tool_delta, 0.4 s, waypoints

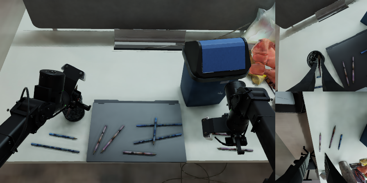R 339 741 332, 17 99 -1, 6 0 100, 38. L -194 660 452, 15 68 72, 90 20 -38, 7. Camera 856, 2 82 57, 100 -3 0

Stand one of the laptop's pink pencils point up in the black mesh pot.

R500500500500500500501 L524440505505527458493
